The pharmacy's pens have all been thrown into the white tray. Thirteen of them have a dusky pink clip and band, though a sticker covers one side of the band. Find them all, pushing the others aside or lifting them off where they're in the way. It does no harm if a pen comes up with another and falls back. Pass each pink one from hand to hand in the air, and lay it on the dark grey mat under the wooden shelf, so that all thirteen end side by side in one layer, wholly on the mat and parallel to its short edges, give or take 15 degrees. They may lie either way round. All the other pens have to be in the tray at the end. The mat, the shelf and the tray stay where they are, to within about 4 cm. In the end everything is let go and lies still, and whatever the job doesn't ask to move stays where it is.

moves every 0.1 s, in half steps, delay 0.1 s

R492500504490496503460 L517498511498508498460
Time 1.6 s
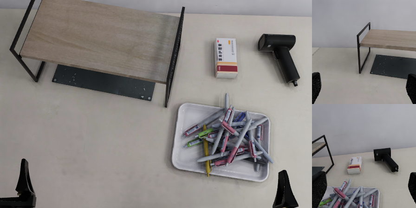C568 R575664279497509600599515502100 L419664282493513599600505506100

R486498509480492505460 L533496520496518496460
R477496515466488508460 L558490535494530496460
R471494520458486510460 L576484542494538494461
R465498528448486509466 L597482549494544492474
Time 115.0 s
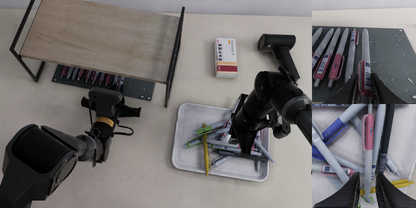C568 R549708307486598483488482402019 L472715348519537591598499480014

R489554491 L508522542
R489544491 L505524524
R490526495 L504516508
R490514495 L502506504
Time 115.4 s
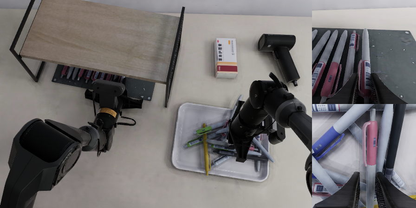C568 R549716306487598483487482403019 L473719354519537591598499480014

R490508495 L502498502
R492508494 L502496502
R492508494 L502496502
R492508494 L502496502
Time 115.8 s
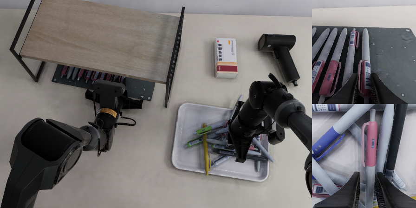C568 R549716306487598484487482402019 L473720355519537591598499480014

R492508494500500502480 L502498500502502500514
R492508494500502500480 L502498500502500500506
R494508498500502500491
R496508498500502500491
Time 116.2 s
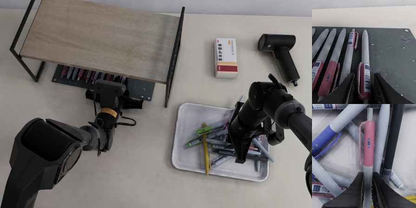C568 R549716305486598483488481403009 L473720355519537591598499479021

R496508498502500500491
R496508498
R496508498
R498484500504502500491 L495488474
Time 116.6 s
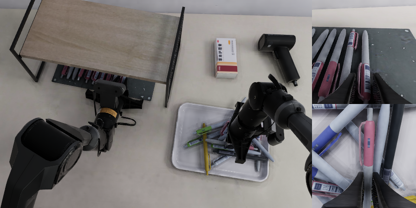C568 R549716305486598483488482402009 L473720355519537591598499479020

R500460502506502500491 L487478449
R498426504514494501491 L489464412498502500500
R498396504520486501491 L494450390500504498500
R488404499526460501491 L522446379500510498507
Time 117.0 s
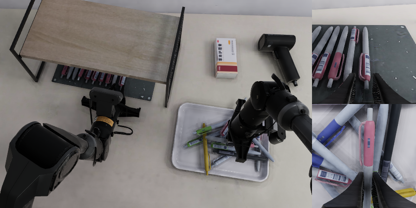C568 R548711306485598489488487402009 L472716346520537591598501478020

R478426495530436496491 L543444375502516496507
R472448492532420496491 L576448382502524496500
R469462490532416494491 L596454387500528498500
R470464494534416496491 L610456392500532498500
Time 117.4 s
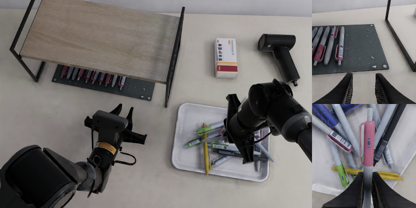C568 R544700305487599498516500401009 L478709328528536589595501469026

R468464500536416496491 L612462394498534500500
R474468501534428498491 L610468392496534502500
R478472503530440498491 L610470392496534502500
R488478505520462499491 L610468394496534502500
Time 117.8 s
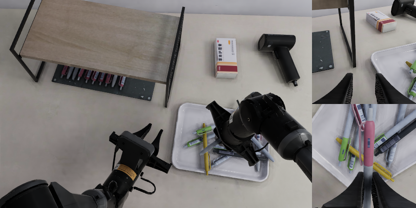C568 R539696303486599508558514420009 L498700311546534582587499451026

R496482506512480497491 L613466396498534502500
R502486506508492498491 L597470411498528502500
R502488506506496500491 L580476426498524502500
R502488506506498500491 L546488455496514502500
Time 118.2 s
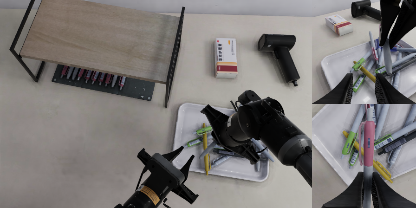C568 R537695303485598512569519430009 L519694293562534570575500434026

R502488506506498500491 L519496477496506502500
R502490506 L503500490
R500494504 L502500494
R500496502 L502498494
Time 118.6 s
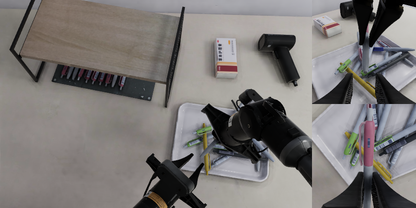C568 R537694303485598513570520431009 L523693289565534568572501431026

L502498494
L502500496
hold
hold
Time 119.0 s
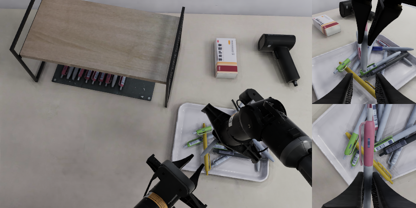C568 R537694303485598514570520432009 L523693289565535567572500431026

hold
hold
L513500515502502496500
L528502529504504494500
L538504540506504494500
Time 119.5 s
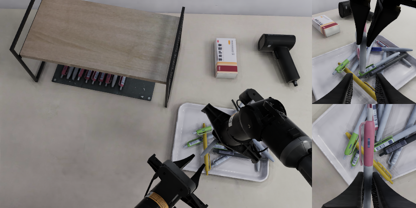C568 R537694303485598514570520432009 L524693289566535567572499430026

L539506546506504496500
L532504540
L524504533
L513508519
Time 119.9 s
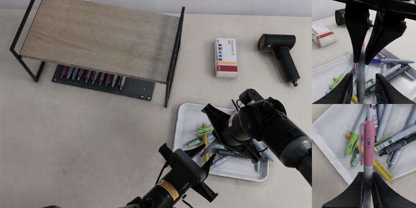C568 R537694303485598514570520432009 L531692296568530567570499429026

L505512510
L498512504
L498512504
L498510504
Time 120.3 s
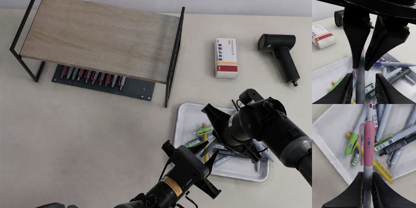C568 R537694303485598514570520432009 L532692297568530567570499429026

L498510504
L498508504500500502474
L498504502500500500474
L500502500500500500488
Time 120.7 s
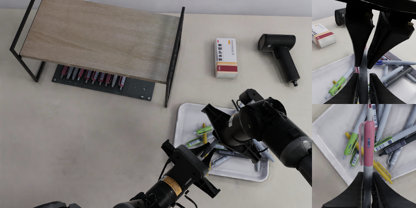C568 R538694303485598514570520432009 L532693297568531567570499429011

L500502498500500500491
L500500498500500500491
L500502498500500500491
R498500500500500500514
R498500500500500500511
R500500500500500500507
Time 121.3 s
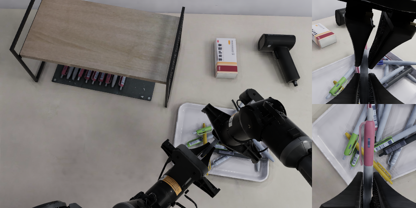C568 R537694303486598514570520432015 L532694298568531567570499429009

hold
L500496502
L500496502
R506474498 L481510487
R510450493 L464524472500496500491
R520454505498500496500 L423526454496484502491
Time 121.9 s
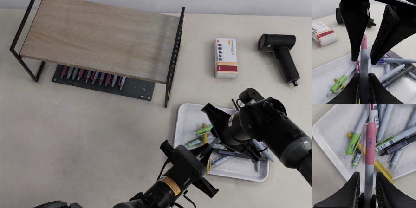C568 R537692304485598515570521432019 L530695297567532567571500429009

R529476512496498492500 L393522442492472504491
R538506528493494488500 L365514451490460505491
R540528540493492484500 L352508466490452505491
R542540544493490484500 L355512514492452502491
